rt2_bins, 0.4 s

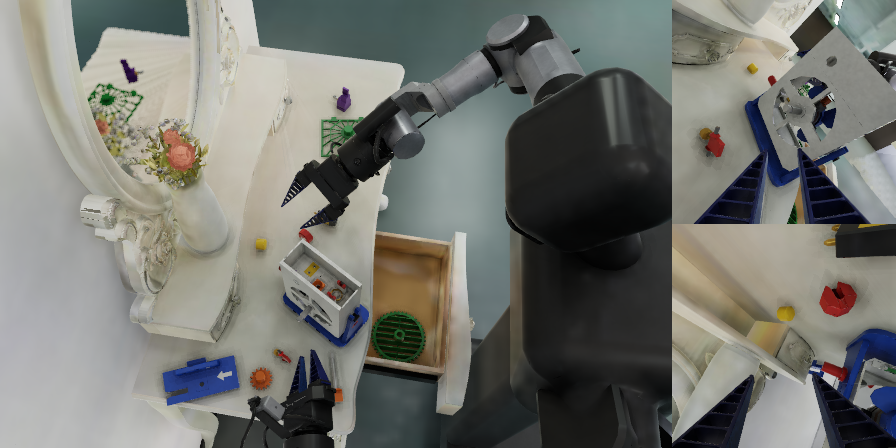R 451 -243 115, 68 42 -60, -72 50 -47, 60. L 377 52 91, 23 -96 -14, -64 -26 73, 31. Camera 280 334 1124, 7 -49 -87, -99 -14 0

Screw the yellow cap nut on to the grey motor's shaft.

0 143 123 125 135 170 89 106 128 128 128 128 128 128 177
